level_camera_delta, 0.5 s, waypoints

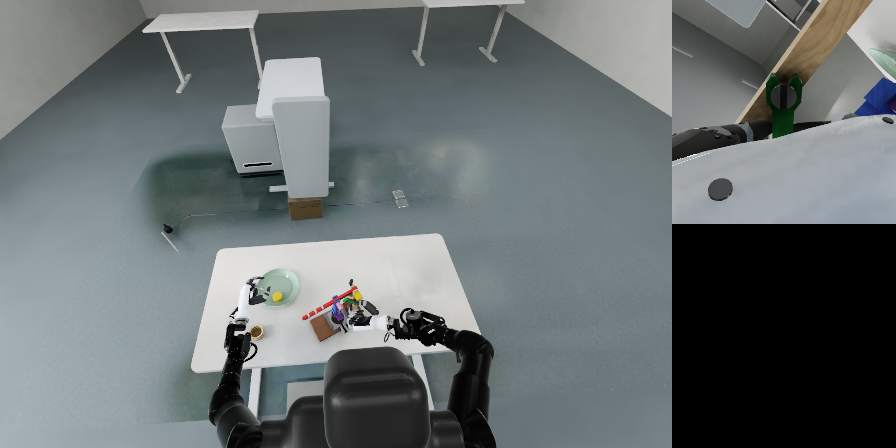R 44 1089 516, -49 0 87, -69 61 -39, 12, tips -26 120 184, -32 160 204, -38 125 157, -59 130 148, -79 136 140. L -313 1060 585, 78 5 63, -60 -26 76, 42, tips 9 111 197, 11 185 203, 23 127 151, 45 133 146, 66 138 140. Camera 1238, -2 76 65, 100 2 0

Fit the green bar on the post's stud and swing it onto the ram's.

R497504499511500480488t500500500l500500500 L500500500500500500504t500500500i500500500
